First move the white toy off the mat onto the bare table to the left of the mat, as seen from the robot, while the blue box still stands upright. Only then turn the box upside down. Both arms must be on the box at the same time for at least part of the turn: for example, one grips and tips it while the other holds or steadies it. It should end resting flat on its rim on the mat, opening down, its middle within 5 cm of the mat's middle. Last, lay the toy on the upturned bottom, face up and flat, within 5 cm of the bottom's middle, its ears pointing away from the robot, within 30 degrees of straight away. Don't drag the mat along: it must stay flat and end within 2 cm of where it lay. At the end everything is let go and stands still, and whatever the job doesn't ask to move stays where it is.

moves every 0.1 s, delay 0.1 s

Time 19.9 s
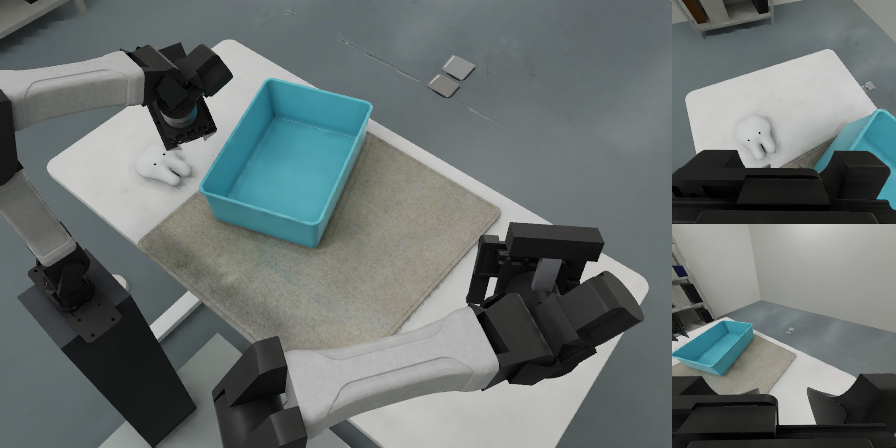C555 R556668355504532595600503494073 L434706443483578561592491537040

L525478509509530503500
L526479508509530503500
L527484506508530502500
L526490504507529503500
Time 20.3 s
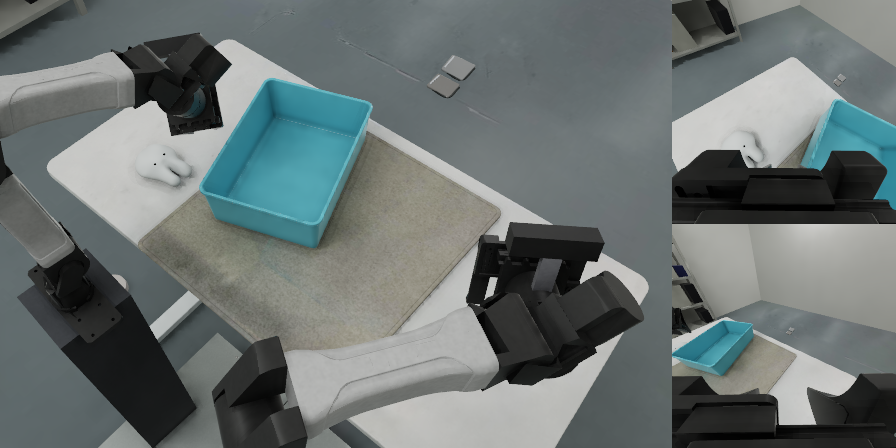C555 R556668355504532595600503494073 L440700446500571570599490510040

L522494502505523502500
L520498502505521502500
L518500501504519501500
L516502500504518500500
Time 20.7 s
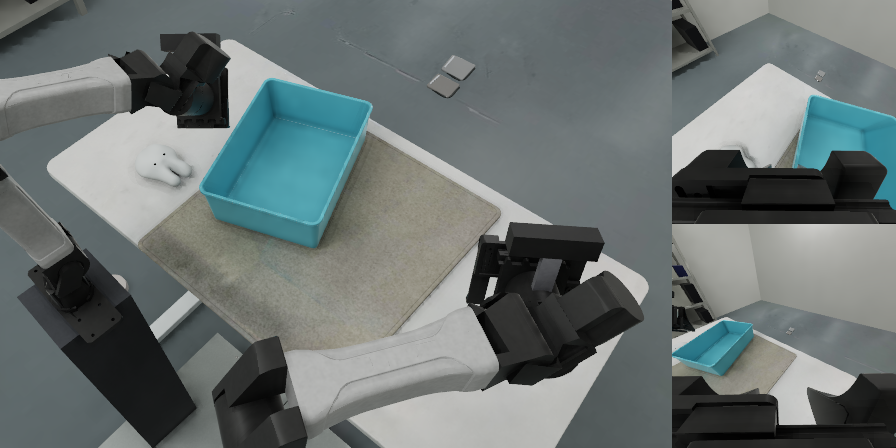C555 R556668355504532595600503494073 L445699447512569572599492490040

L516501501504517500500
L514502501504516499500
L513502501504515499500
L510503500504513499500
